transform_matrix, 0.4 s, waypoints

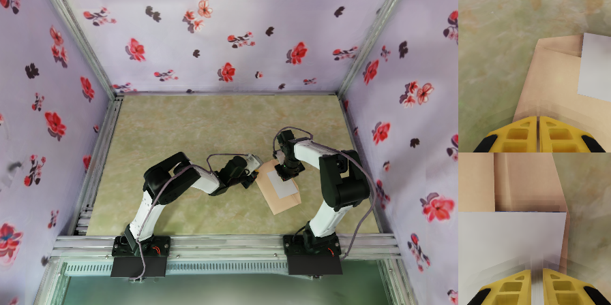R 272 -249 16, 3 -7 -100, 40 -91 7, 6. L 301 -119 18, 50 -69 -53, -81 -59 0, 0. Camera -175 -1 960, 51 -1 -86, -1 -100 0
right matrix: 0.917 0.399 0.028 0.272 0.400 -0.914 -0.066 -0.249 -0.001 0.072 -0.997 0.016; gripper: 0.006
left matrix: 0.312 -0.811 0.495 0.301 -0.433 -0.586 -0.686 -0.119 0.846 0.000 -0.534 0.018; gripper: 0.000

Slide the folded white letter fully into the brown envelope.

right matrix: 0.916 0.402 -0.004 0.256 0.402 -0.916 -0.013 -0.227 -0.009 0.010 -1.000 0.017; gripper: 0.007
left matrix: 0.322 -0.813 0.485 0.301 -0.446 -0.582 -0.680 -0.119 0.835 0.002 -0.550 0.015
